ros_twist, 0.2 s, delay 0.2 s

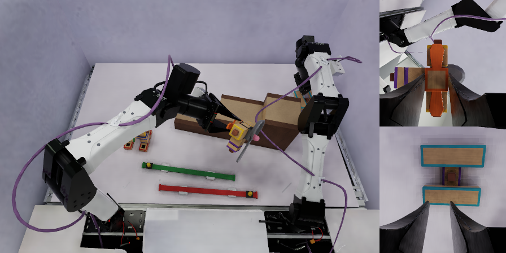R 518 -436 74, 9 -56 -82, -99 -9 -5, 28. L 222 -77 289, 0 -89 -46, 53 -39 75, 31. Camera -110 32 836, 51 2 -86, 1 -100 -2

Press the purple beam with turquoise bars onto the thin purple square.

right_twist: {linear: {x: -0.001, y: -0.001, z: -0.004}, angular: {x: 0.00, y: 0.02, z: 0.01}}
right_gripper: {position: 0.029}
left_twist: {linear: {x: 0.000, y: 0.000, z: 0.000}, angular: {x: 0.00, y: 0.00, z: 0.00}}
left_gripper: {position: 0.000}
